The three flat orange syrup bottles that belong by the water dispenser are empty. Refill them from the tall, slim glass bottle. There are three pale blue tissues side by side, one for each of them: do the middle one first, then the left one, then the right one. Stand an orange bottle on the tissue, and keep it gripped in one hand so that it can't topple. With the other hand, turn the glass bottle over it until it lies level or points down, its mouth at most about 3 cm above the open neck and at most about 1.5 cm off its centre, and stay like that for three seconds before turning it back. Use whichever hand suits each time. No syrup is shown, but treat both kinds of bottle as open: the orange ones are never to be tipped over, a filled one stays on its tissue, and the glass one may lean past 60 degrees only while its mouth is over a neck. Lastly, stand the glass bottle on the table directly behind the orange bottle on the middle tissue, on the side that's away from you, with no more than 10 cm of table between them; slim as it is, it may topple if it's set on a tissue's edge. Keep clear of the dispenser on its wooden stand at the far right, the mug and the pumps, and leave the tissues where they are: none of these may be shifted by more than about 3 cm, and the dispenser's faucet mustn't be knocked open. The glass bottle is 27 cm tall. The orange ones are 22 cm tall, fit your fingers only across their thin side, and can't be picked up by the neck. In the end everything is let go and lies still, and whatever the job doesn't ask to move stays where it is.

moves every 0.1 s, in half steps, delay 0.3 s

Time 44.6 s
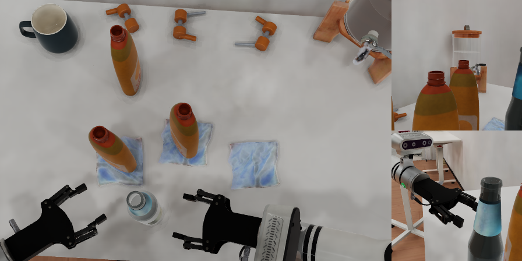C574 R498668262416550522526500597059e613601233 L458673270579520558560496420058e394617187

L460468608486476513500
L479474602487476515500
L496476596489478514500
L517482586490480512500
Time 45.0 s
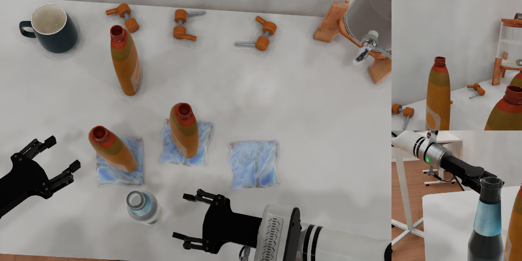C574 R498668262416550522526500597059e613601233 L445666294563535570576491436058e385607195

L530486582492480514500
L550490572494482513500
L561492566494482511500
L567500550495486507500
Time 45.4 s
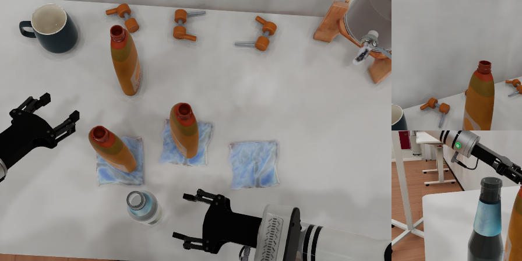C574 R498668262416550522526500597059e613601233 L446665310548546575586494449058e381603208

L568506538499490504500e549568566
L554512524498494502500e544564536
L544516516497496496500
L522508510
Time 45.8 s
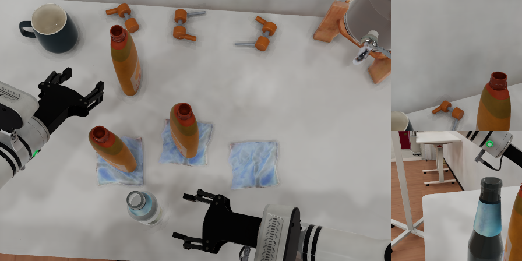C574 R498668262416550522526500597059e613601233 L456665323532553579592502461058e385607229

L513502502
L506500499
L504500499
L504500499
